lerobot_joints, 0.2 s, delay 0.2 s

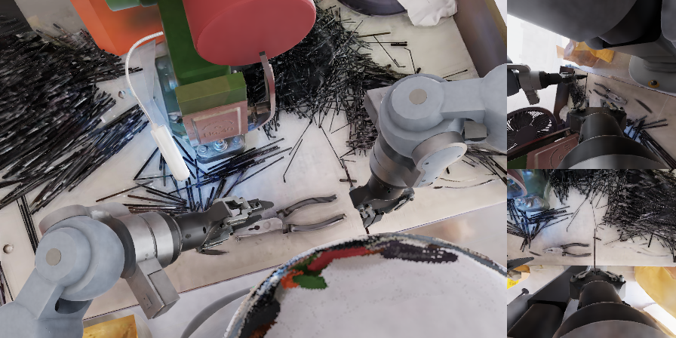R joints -148 -26 90 132 166 -22 66, 188 -177 63, -24 11 -96, -3 -99 -10, 3. L joints 68 -43 -7 -135 39 -28 54, 241 -17 116, 12 -78 -62, -23 59 -78, 34. Camera 89 37 943, 26 -7 -96, -26 -97 0
{"right_j1.pos": -148.1, "right_j2.pos": -25.8, "right_j3.pos": 89.9, "right_j4.pos": 132.0, "right_j5.pos": 165.9, "right_j6.pos": -22.1, "right_j7.pos": 65.6, "right_grip.pos": 3, "left_j1.pos": 67.6, "left_j2.pos": -42.6, "left_j3.pos": -6.8, "left_j4.pos": -134.9, "left_j5.pos": 38.9, "left_j6.pos": -28.1, "left_j7.pos": 53.9, "left_grip.pos": 33}

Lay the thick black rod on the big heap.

{"right_j1.pos": -148.4, "right_j2.pos": -26.3, "right_j3.pos": 93.0, "right_j4.pos": 133.5, "right_j5.pos": 159.3, "right_j6.pos": -32.3, "right_j7.pos": 55.4, "right_grip.pos": 0, "left_j1.pos": 67.6, "left_j2.pos": -42.6, "left_j3.pos": -6.8, "left_j4.pos": -134.9, "left_j5.pos": 38.9, "left_j6.pos": -28.1, "left_j7.pos": 53.9, "left_grip.pos": 34}
